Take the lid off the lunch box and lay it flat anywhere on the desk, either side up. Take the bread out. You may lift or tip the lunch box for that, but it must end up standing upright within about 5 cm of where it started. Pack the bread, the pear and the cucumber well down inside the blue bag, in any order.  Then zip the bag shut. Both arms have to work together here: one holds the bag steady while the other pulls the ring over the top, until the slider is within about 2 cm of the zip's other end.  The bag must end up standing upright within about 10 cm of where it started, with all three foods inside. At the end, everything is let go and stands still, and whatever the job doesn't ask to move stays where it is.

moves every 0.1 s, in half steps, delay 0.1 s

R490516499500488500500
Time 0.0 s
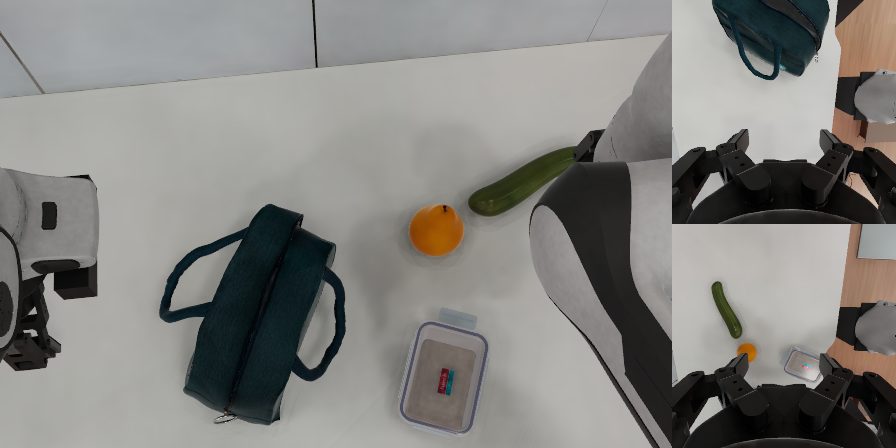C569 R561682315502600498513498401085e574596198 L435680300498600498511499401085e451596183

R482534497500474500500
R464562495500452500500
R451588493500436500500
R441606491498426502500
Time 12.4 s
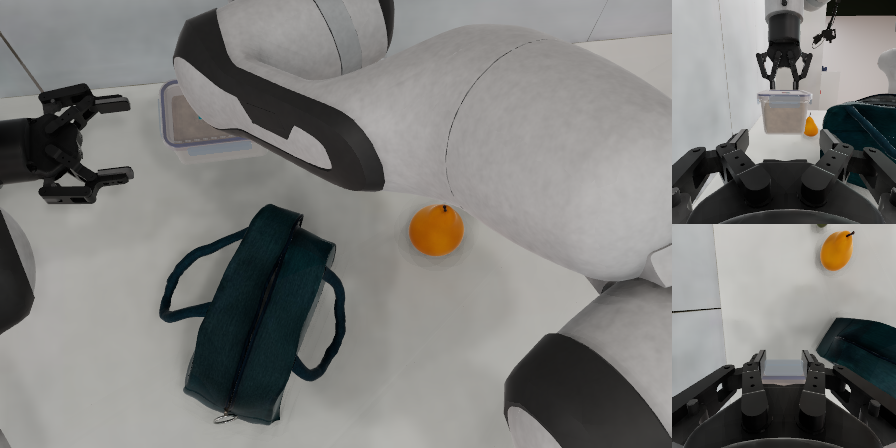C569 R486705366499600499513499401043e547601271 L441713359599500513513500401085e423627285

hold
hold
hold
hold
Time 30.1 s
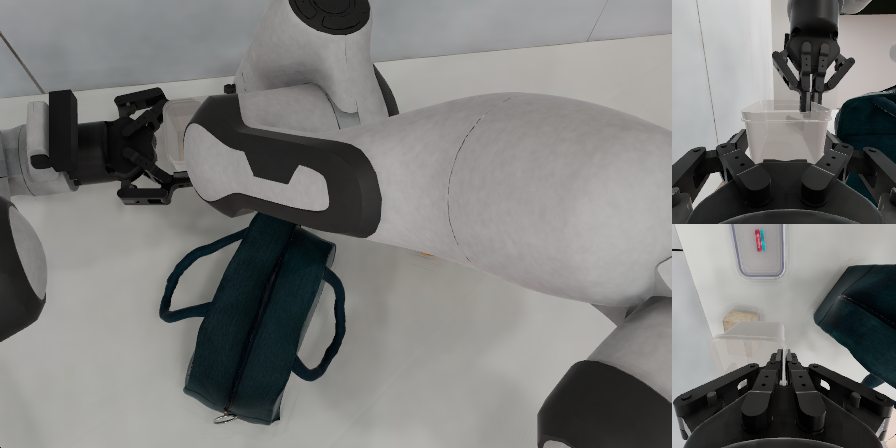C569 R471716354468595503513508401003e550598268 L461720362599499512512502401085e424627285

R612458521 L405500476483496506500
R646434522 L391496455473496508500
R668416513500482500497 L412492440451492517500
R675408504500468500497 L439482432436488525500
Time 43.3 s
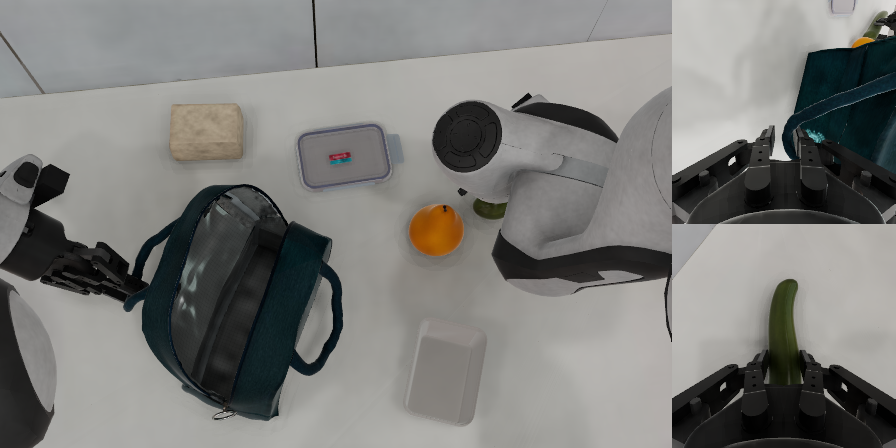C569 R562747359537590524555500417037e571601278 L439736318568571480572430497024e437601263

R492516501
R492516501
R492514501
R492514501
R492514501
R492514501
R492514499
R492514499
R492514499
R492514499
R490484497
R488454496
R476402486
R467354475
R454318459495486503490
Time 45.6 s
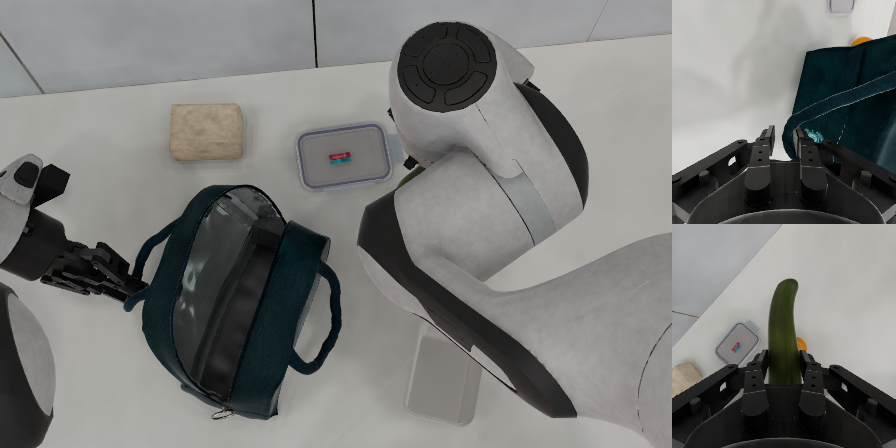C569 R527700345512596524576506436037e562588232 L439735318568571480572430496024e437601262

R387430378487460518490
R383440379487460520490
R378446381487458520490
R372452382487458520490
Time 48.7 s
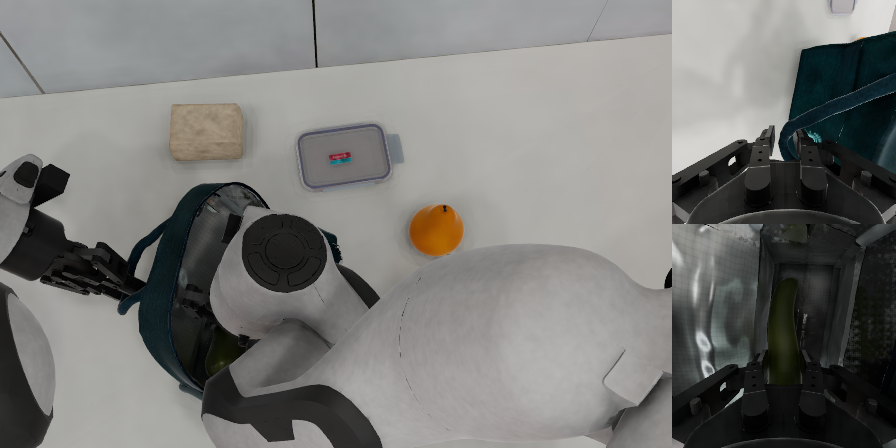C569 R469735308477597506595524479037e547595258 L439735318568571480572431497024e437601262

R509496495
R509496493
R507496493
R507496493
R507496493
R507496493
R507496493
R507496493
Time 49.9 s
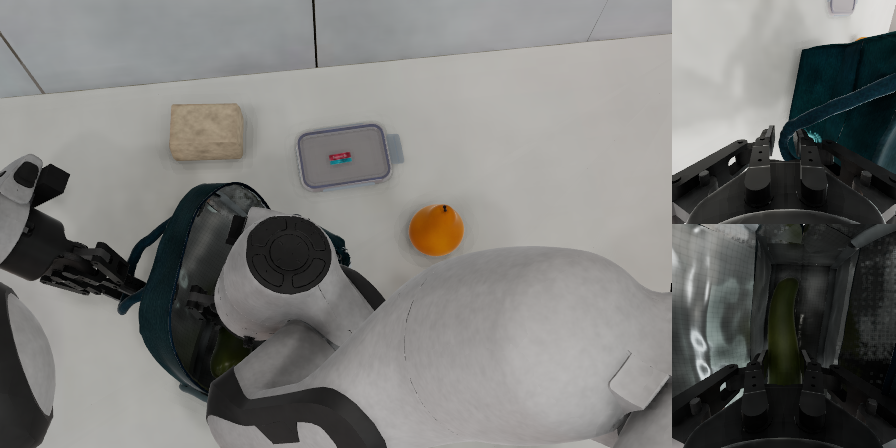C569 R470736308477597506595524480037e547595257 L439735318568571480572431497024e437601262

R498496500
R498496500
R498496500
R498496502
R498496502
R498496502
R498496502
R498496502
R498496502502500500514
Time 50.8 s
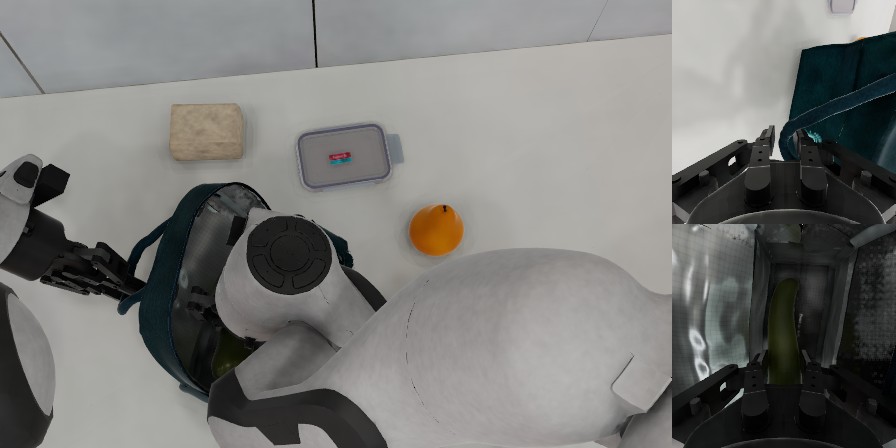C569 R471735307478597506595523480037e548594257 L439735318568571480572431497024e437601262

R498498502502500500514
R498498502502500500514
R498500500500500500510
hold
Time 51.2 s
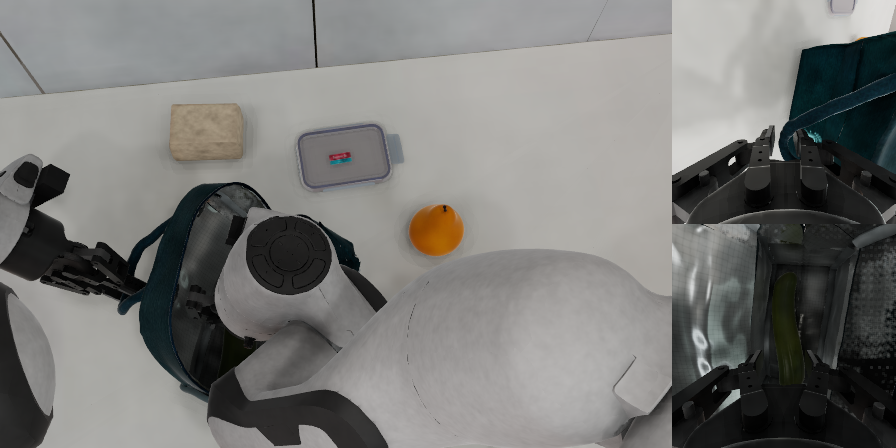C569 R470735308477597506595523481051e548594257 L439735318568571480572431497024e437601262

hold
hold
hold
hold
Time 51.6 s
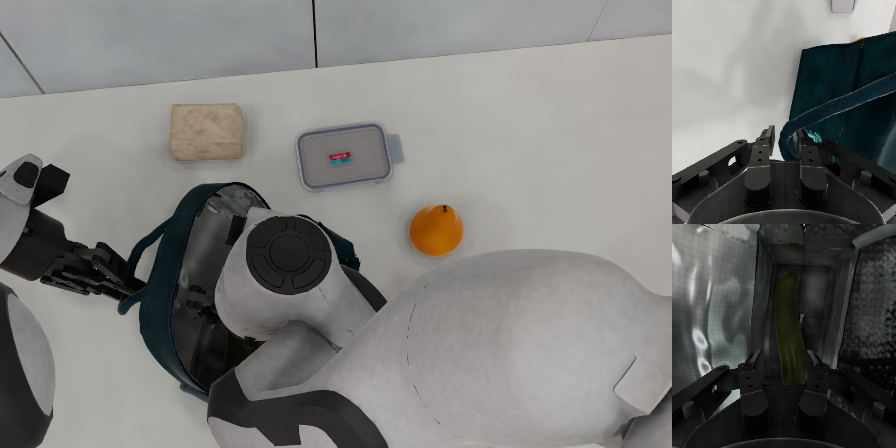C569 R470735308477597506595523481051e548594257 L439735318568571480572431497024e437601262

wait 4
R497498504496524499500
R497494506494548497500
R497490508489576494500
R493488507491570495500
R489484508489584494500
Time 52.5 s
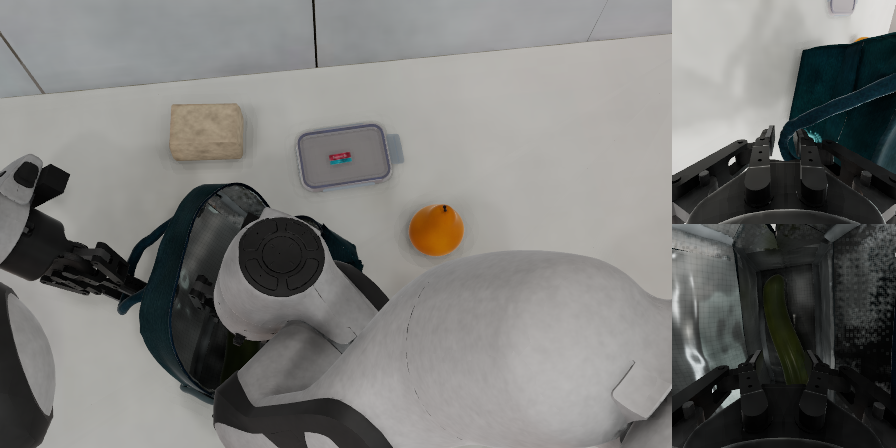C569 R471735308481598508589520459051e547594256 L439735318568571480572431497024e437601262

R490488511491568495500
R492488513487588492500
R491486517485608492500
R489484519483626489500
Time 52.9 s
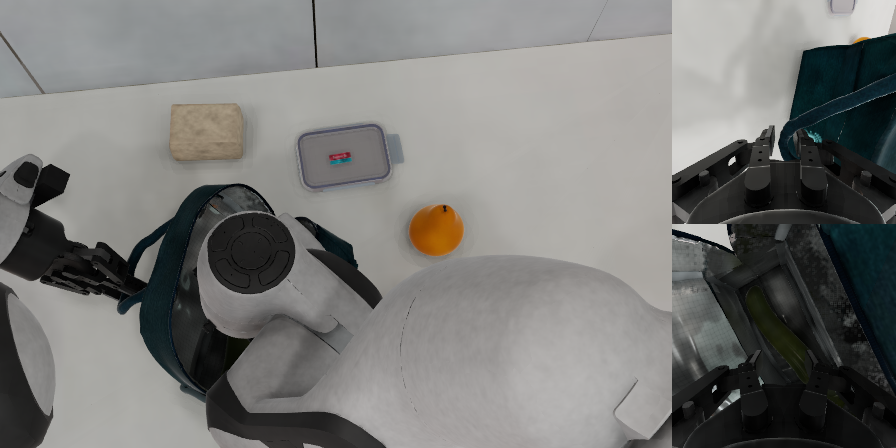C569 R472733309490599507560512421051e547594254 L439735318568571480572431497024e437601262

R487482520481636489500
R487456522483624489500
R487436522485610490500
R485390520491574495500
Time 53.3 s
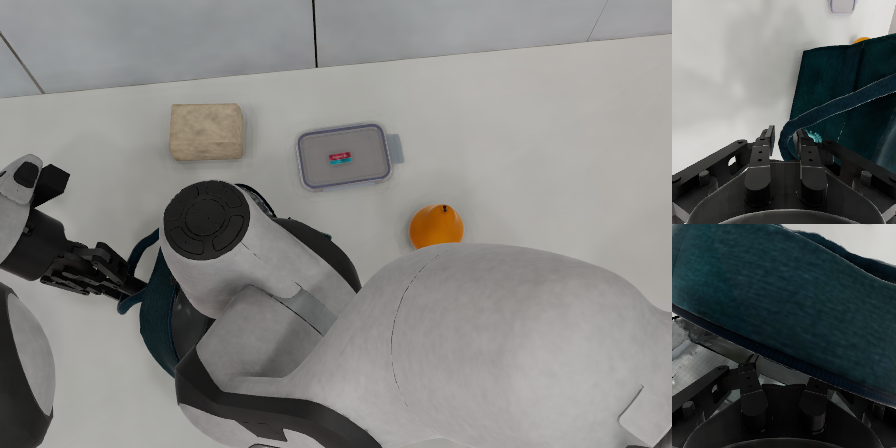C569 R473729311499600503507503400051e547594253 L439735318568571480572431497024e437601262

R486350514494542499500
R499324510497520506500
R513314508497512508500
R563368526497498520500
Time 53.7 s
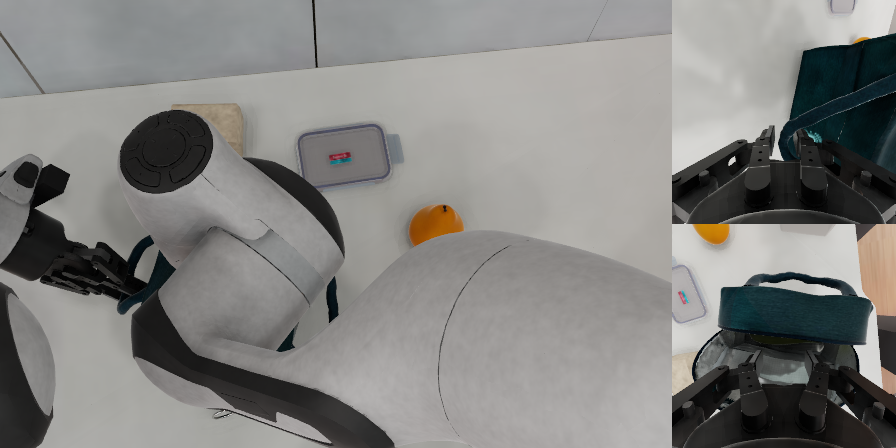C569 R473705315503600501485501401051e555590246 L439735318568571480572431497024e437601262

R606426546495486532500
R642496562494476540513
R662542567494474544513
R660570564495472544522
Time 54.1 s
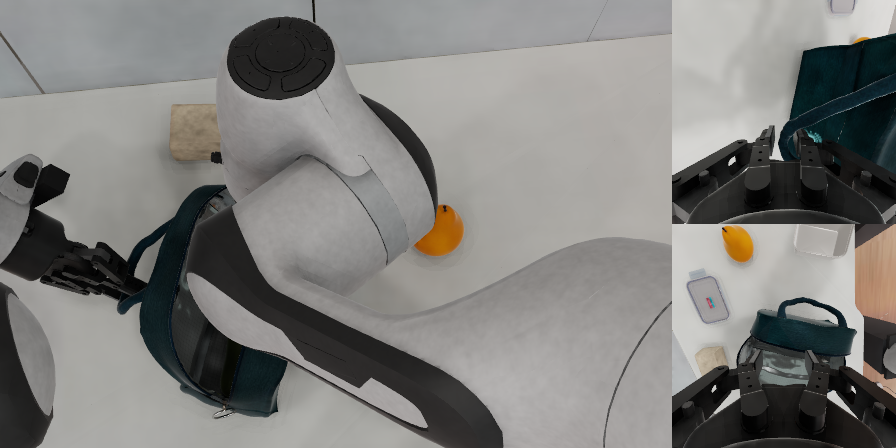C569 R491696324487599497495496400063e566588238 L439735318568571480572431497024e437601262

R649578561497472544510
R637582559499472544518
R630584564501474545509
R625596571502474543512
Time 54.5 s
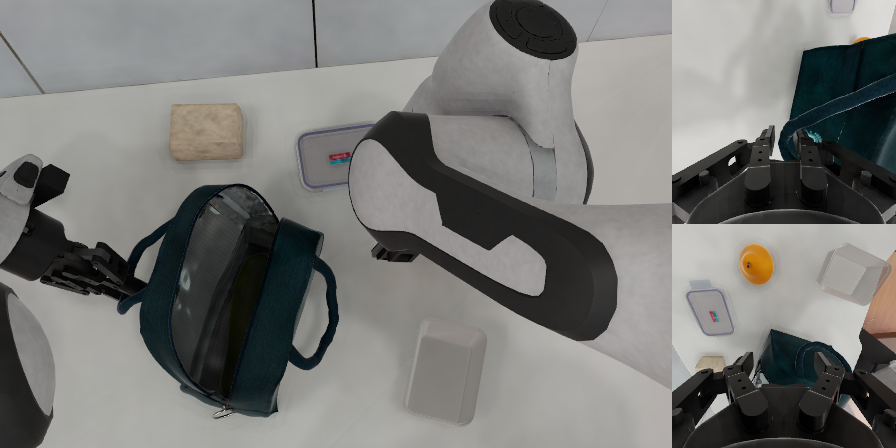C569 R516706331465593490513495401082e571588241 L439735318568571480572431497024e437601262

R624610577500474538500
R616628578499476532500
R607640585498478528500
R568630575498486516500
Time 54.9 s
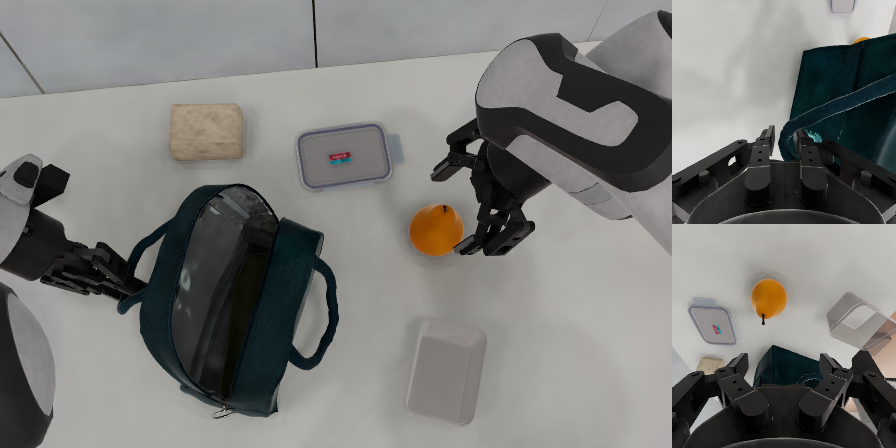C569 R534718337449585486525499403085e569590252 L439735318568571480572431497024e437601262

R535620562499492506500e424566642
R503584547e441550594
R489548535
R486520528
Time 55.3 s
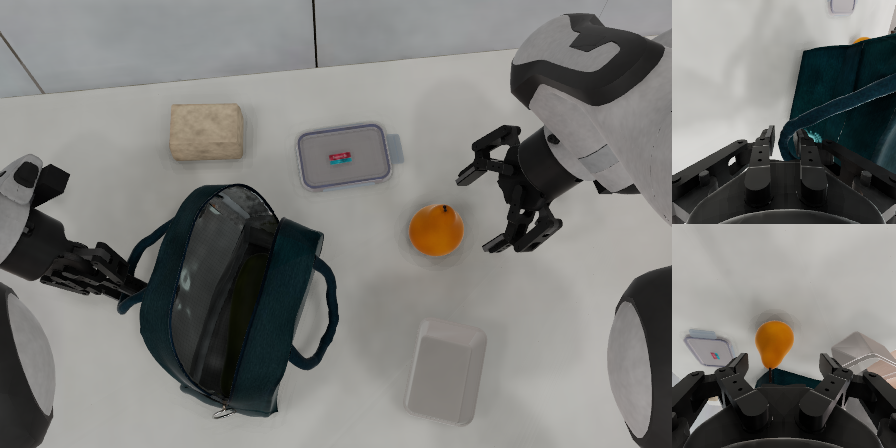C569 R541735342447582481531498405085e561597270 L439735318568571480572431497024e437601262

R490504527
R496502524
R499504522
R497506520
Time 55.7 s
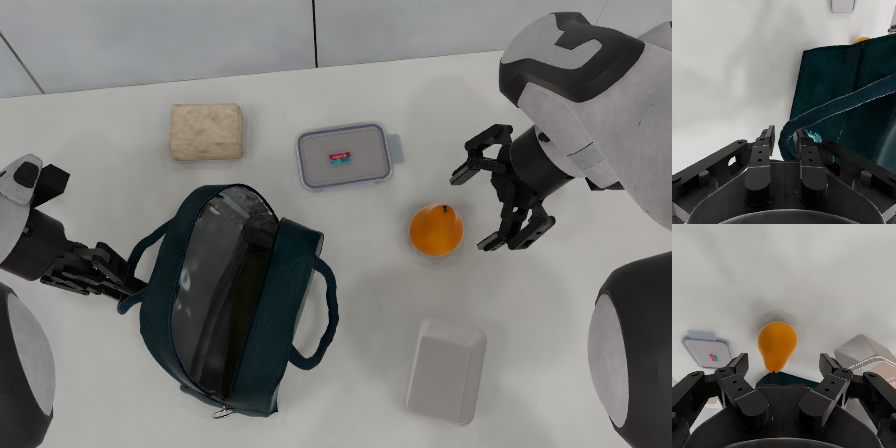C569 R541735343447582481531498405085e560598271 L439735318568571480572431497024e437601262

R495506519
R495506519
R495506519
R495506519
R495506518
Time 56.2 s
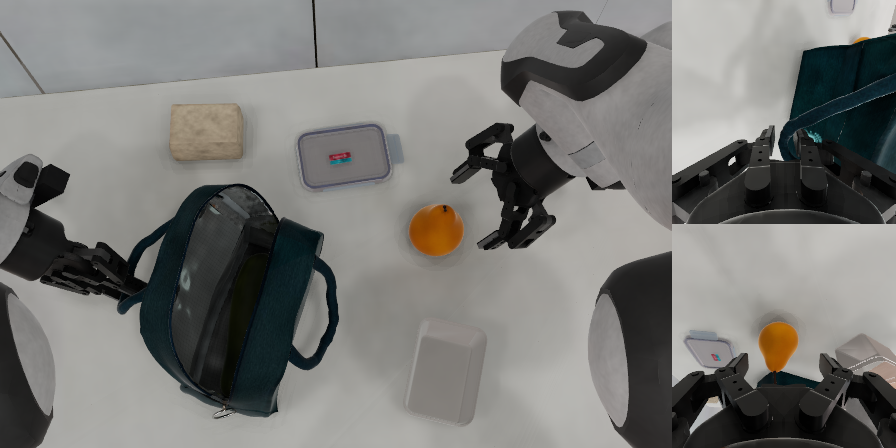C569 R540734344446582482530499405085e559598271 L439735318568571480572431497024e437601262

R498510512
R501512508
R501512504
R501510504
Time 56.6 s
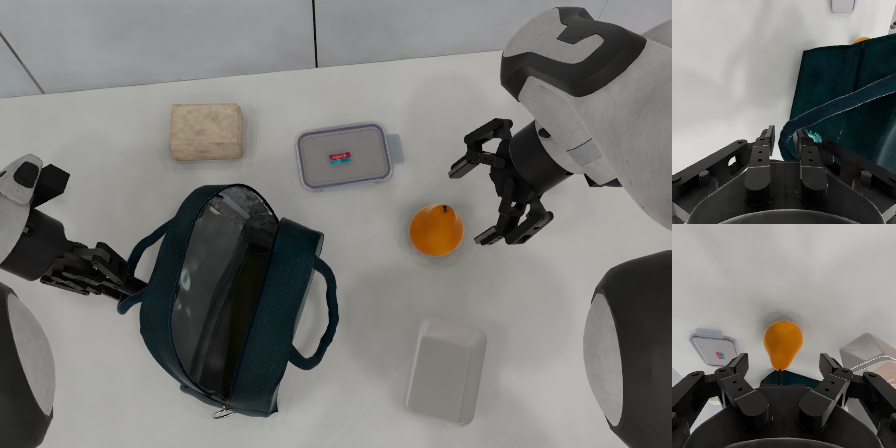C569 R540734345445582483530500405085e559598272 L439735318568571480572431497024e437601262

R501508504
R501508504
R501508504
R501508504
R501508504
R502506502
R502504502
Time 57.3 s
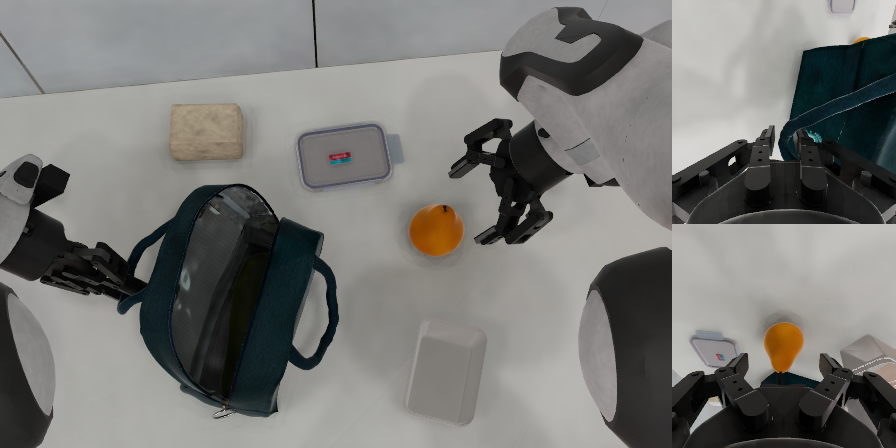C569 R540735345446582483530500405085e559599272 L439735318568571480572431497024e437601262

hold
hold
hold
hold
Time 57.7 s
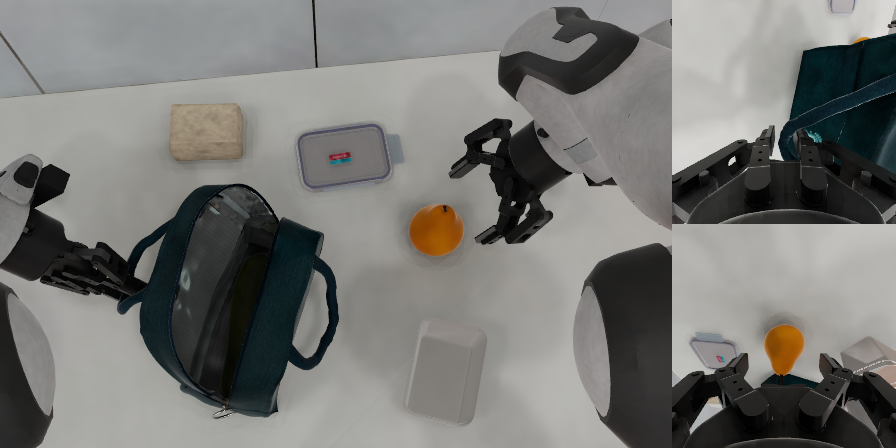C569 R540736345446582483530500405085e558599273 L439735318568571480572431497024e437601262

R491512495
R481526491
R466552485
R457574479
R461574478
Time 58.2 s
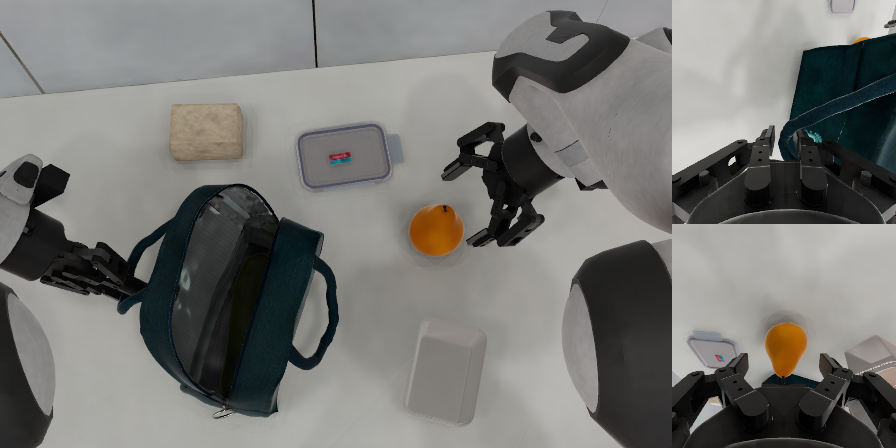C569 R536739345444581483530501404085e556601275 L439735318568571480572431497024e437601262

R471564479
R486540488
R494518497
hold
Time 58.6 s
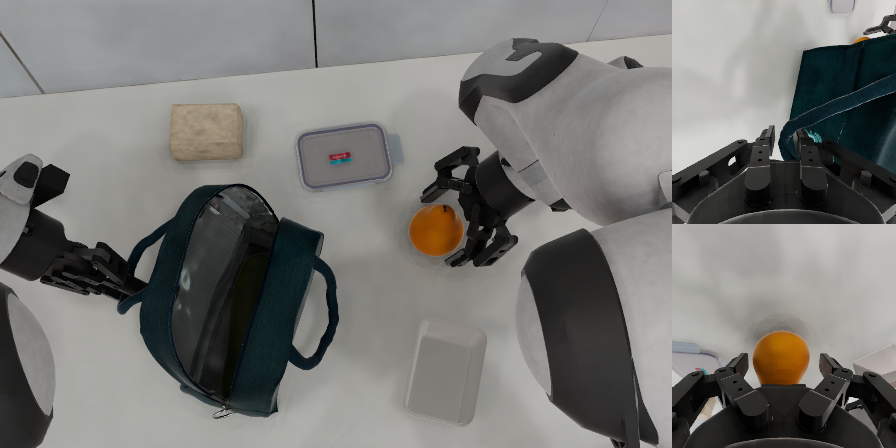C569 R532748342445582481531499405085e552604279 L439735318568571480572431497024e437601262

R501496506
R501496504502500498460
R502496502502500498460
R502498502502500498460
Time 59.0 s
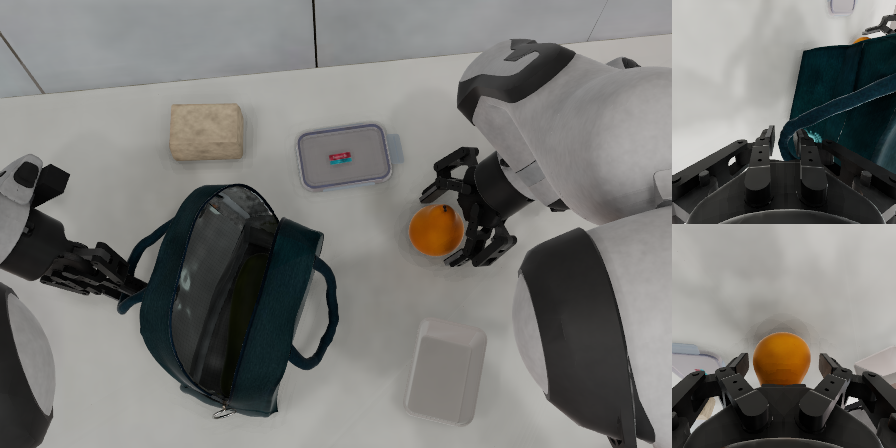C569 R532748342445582482531499405077e552604279 L439735318568571480572431497024e437601262

R502498502502500498460
R502498500502500498460
R502498500502500498460
R502498500502500498460
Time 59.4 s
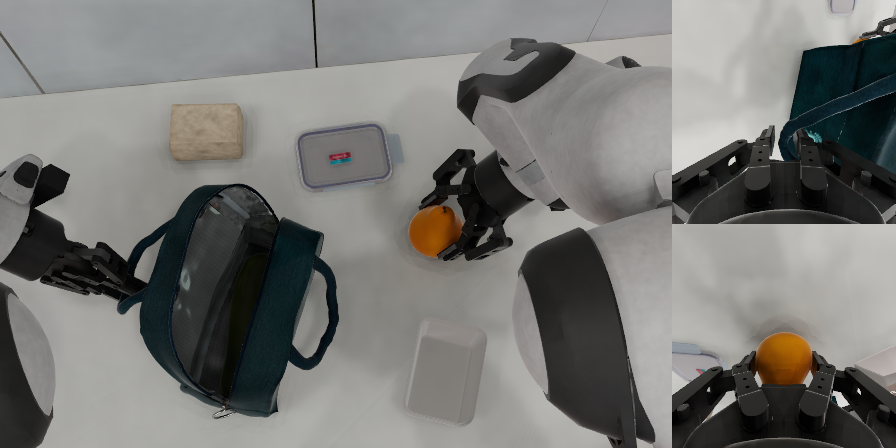C569 R532748342445582482531499405060e552604279 L439735318568571480572431497024e437601262

hold
hold
hold
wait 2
R502498498
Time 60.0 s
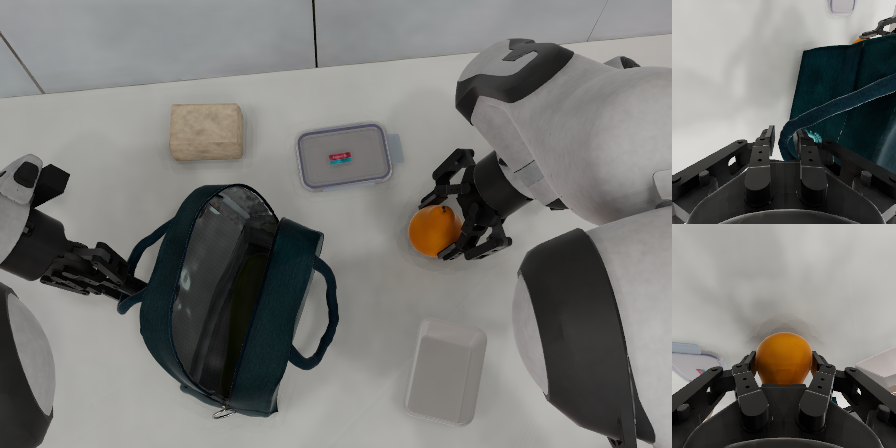C569 R532748343446582482531500405060e552604279 L439735318568571480572431497024e437601262

R503498496
R503498494
R503498494
R503498494
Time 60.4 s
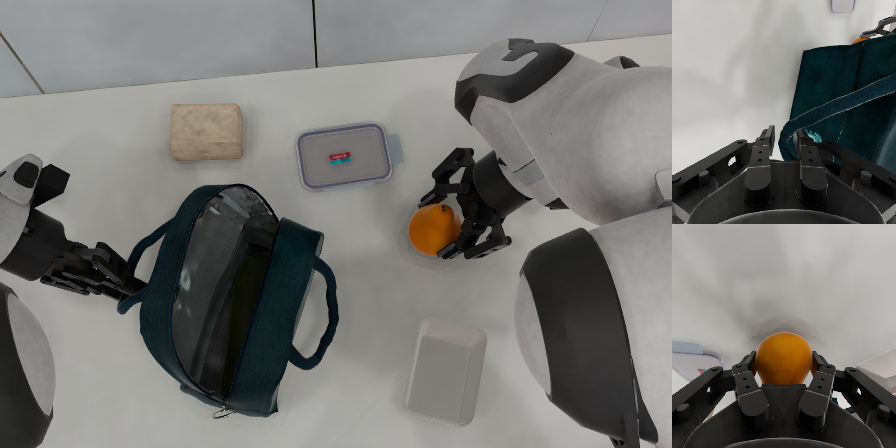C569 R532748343446582483531500405060e552604279 L439735318568571480572431497024e437601262

R503498494
R503498494
R503498494
R503498494
R503498494
R501498496
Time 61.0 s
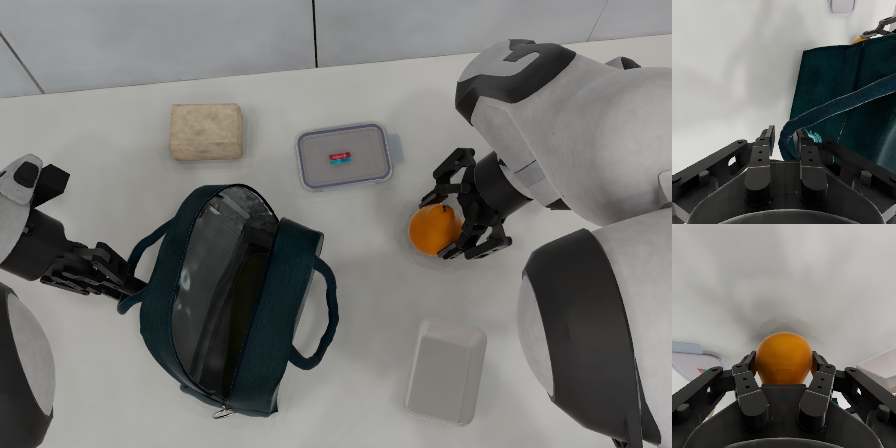C569 R532748343446582483530500405060e552604279 L439735318568571480572431497024e437601262

R501498496
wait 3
R496466497
R494434497
R485380494501506494490
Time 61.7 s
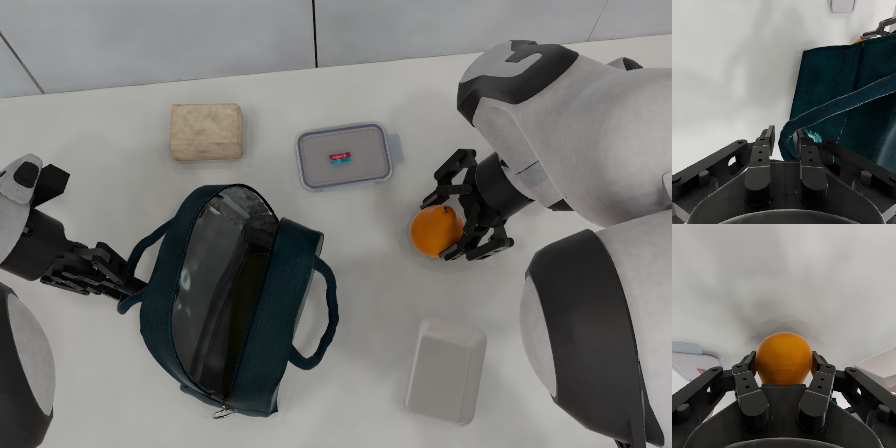C569 R533746342447583483532501405060e554602275 L439735318568571480572431497024e437601262

R473336490502512488490
R449308478506524477490
R430306465511530469490
R437356462509526477490
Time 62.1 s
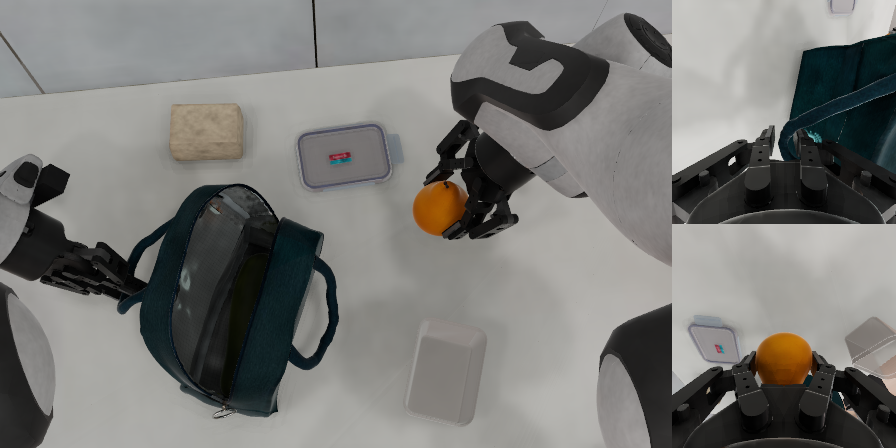C569 R530723343457589488525499403060e562593260 L439735318568571480572431497024e437601262

R426378453511526477490
R451428460507522481490
R443428463506526473490
R453448473503522478490
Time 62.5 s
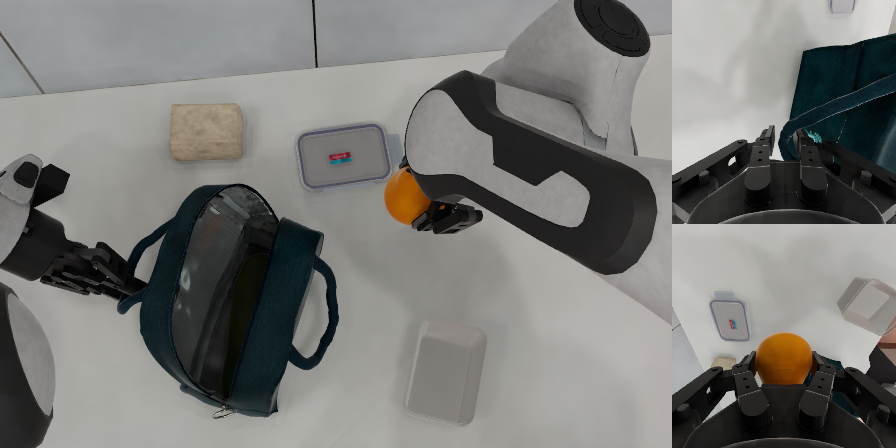C569 R520706337467594498515503401060e573588241 L439735318568571480572431497024e437601262

R428434467506526473490
R445452476505522479490
R424436466508528471490
R401430457509532465490
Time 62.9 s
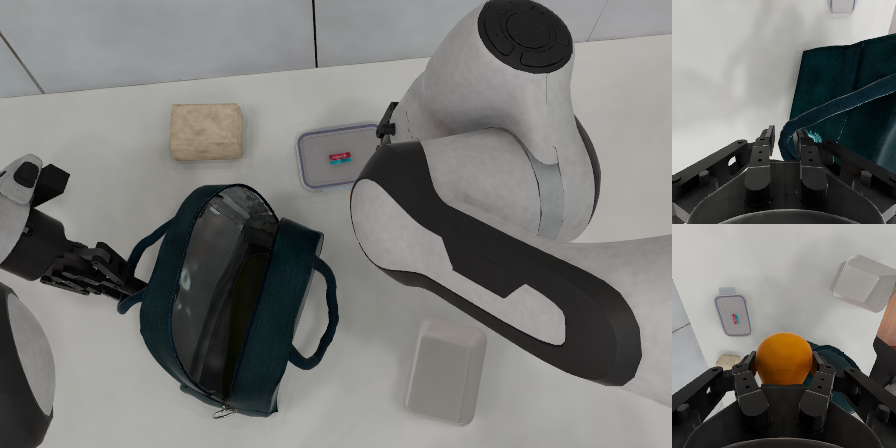C569 R509698332479598505506507400060e574588234 L439735318568571480572431497024e437601262

R376422447510538457490
R351430441511540453490
R341444442511542451490
R347498457510538457490
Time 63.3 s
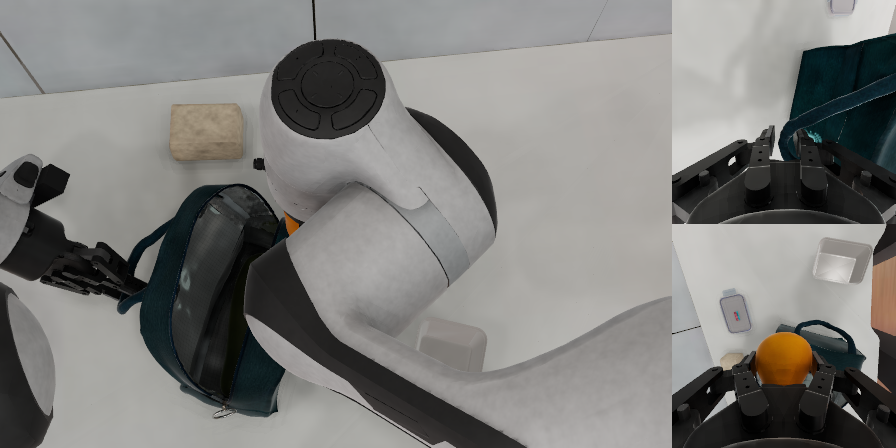C569 R493687322500599514493514401060e570588231 L439735318568571480572431497024e437601262

R351550472506534462490
R397616501500524476490
R442662522496518483490
R481682536495512491490
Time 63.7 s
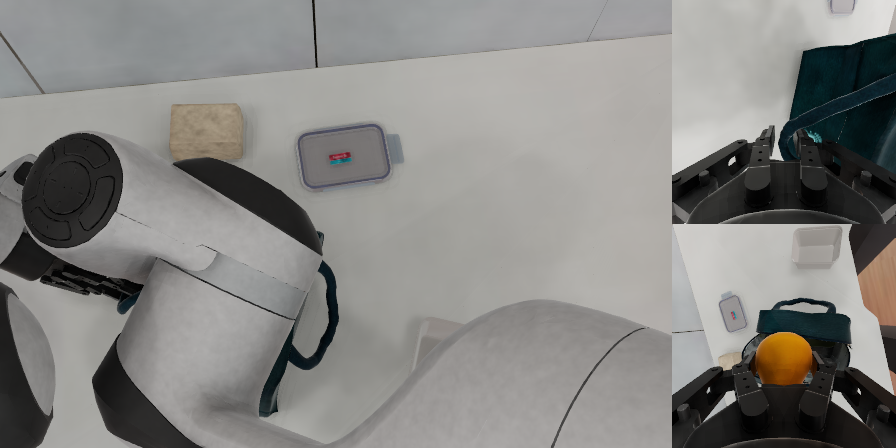C569 R475691314517597519484522404060e558589239 L439735318568571480572431497024e437601262

R500682538497510495490
R511664534498510498490
R518646531500508498490
R520632529500508498490
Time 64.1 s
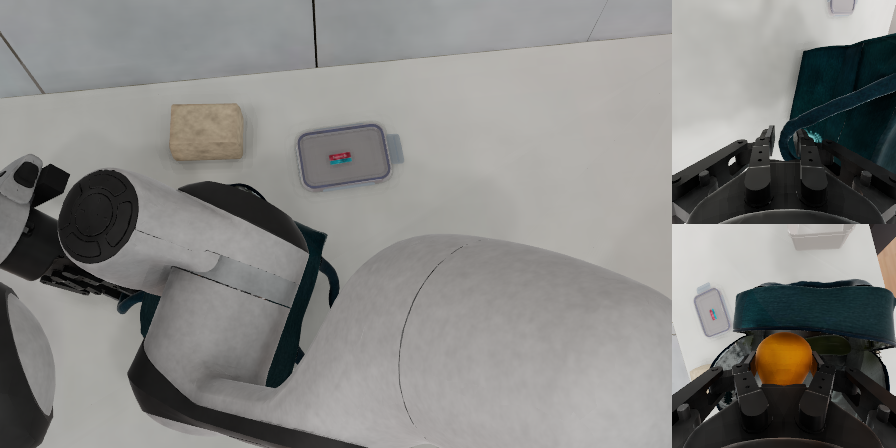C569 R475720318520597516483520403060e547594253 L439735318568571480572431497024e437601262

R522626530502508498490
R518604527502508498490
R513584522502508498490e469534556
R506554517500508498490e478526541
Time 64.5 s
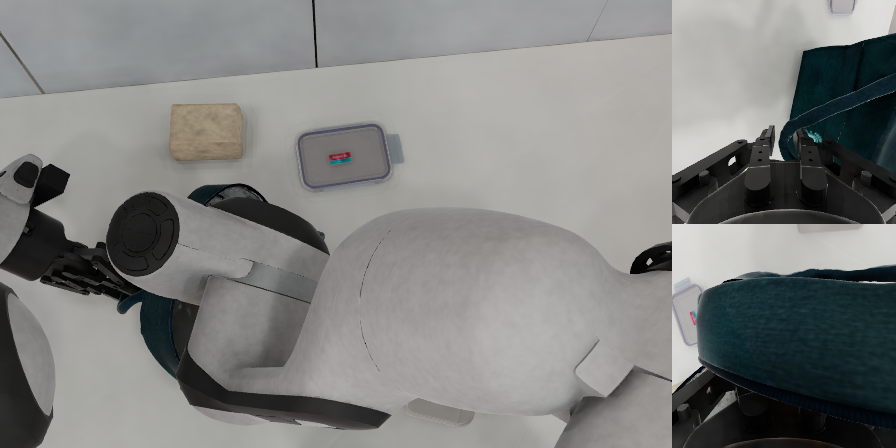C569 R479735321520597516483520403060e542597260 L439735318568571480572431497024e437601262

R498532514502508498490
R494518513502508498490
R492512511502506498490
R492512511502506498490
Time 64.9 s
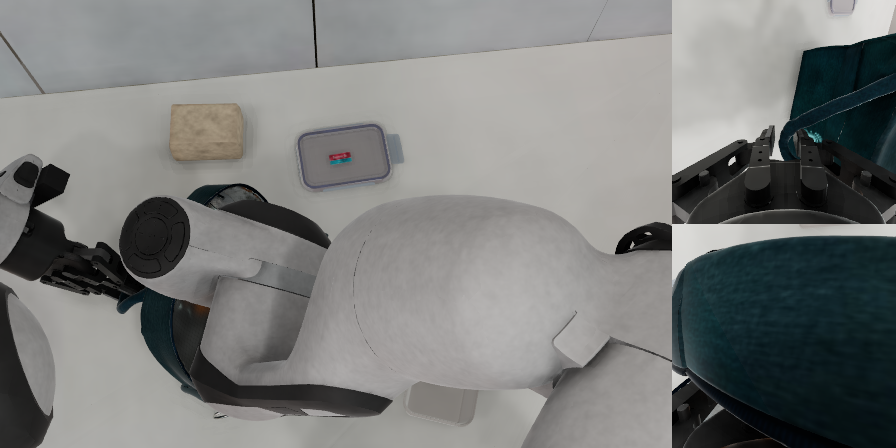C569 R480737321521597516483519403060e541599263 L439735318568571480572431497024e437601262

R492512511502506498490
R494512513502506498490
R494512513502508498490
R494512513502508498490
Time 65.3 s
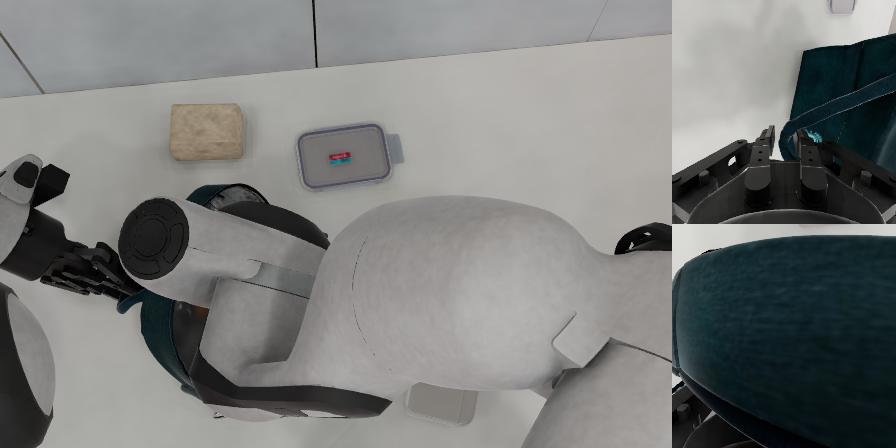C569 R480737321520597516483519403060e541599263 L439735318568571480572431497024e437601262

R494512513502508498490
R494512513502508498490
R494512513502508498490
R494512511
R495512509
R497510508
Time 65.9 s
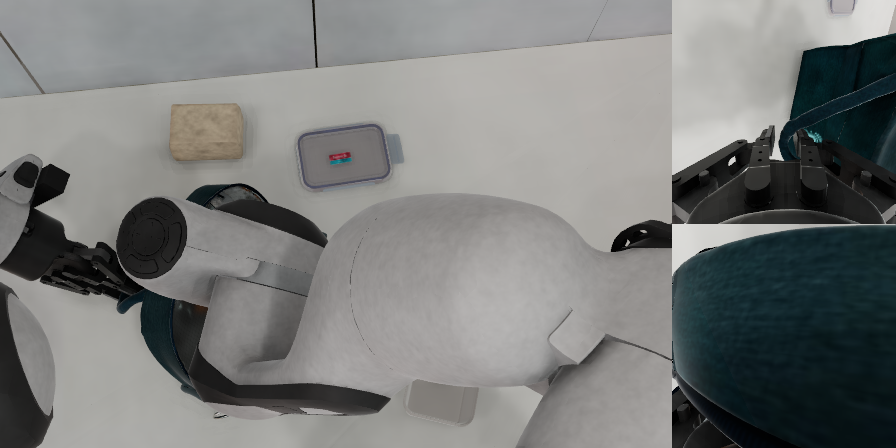C569 R479738322521596516480520404060e540599263 L439735318568571480572431497024e437601262

R499508506
R501506504
R502506502
R502506502
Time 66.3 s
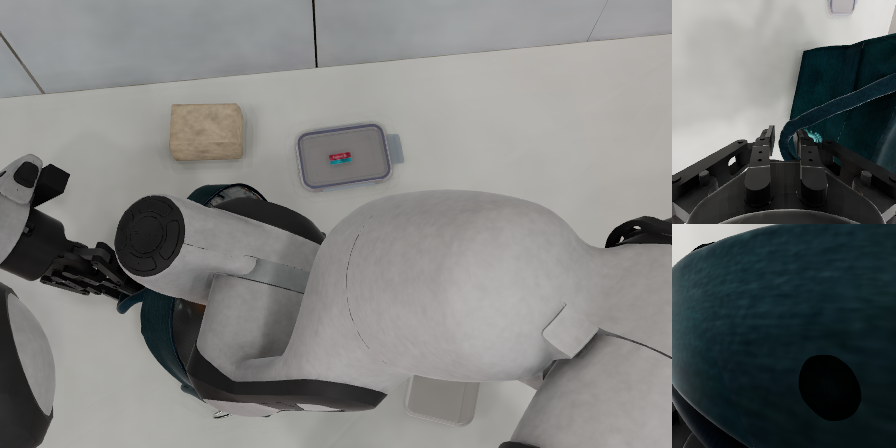C569 R479738322521596516480521404060e540600264 L439735318568571480572431497024e437601262

R502506502
R502506502
R502506502
R500504500
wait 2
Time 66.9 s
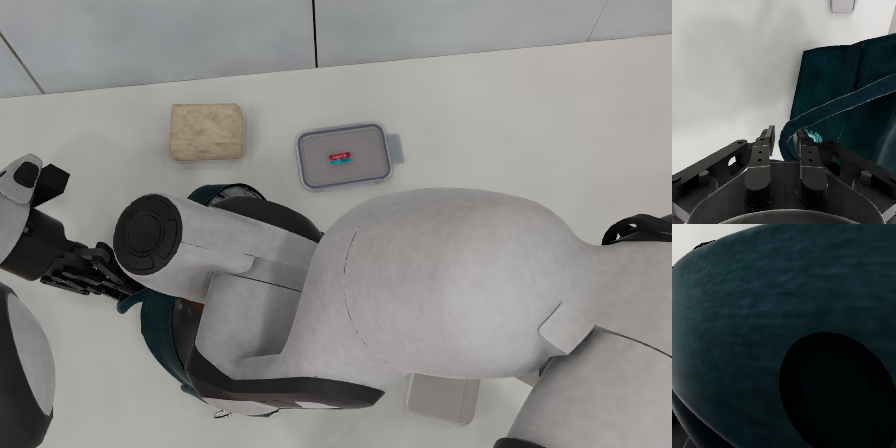C569 R479739323522596516480521404060e540600264 L439735318568571480572431497024e437601262

hold
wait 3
R500502498500498500518
R500502498500498500518
R500502498500500500518
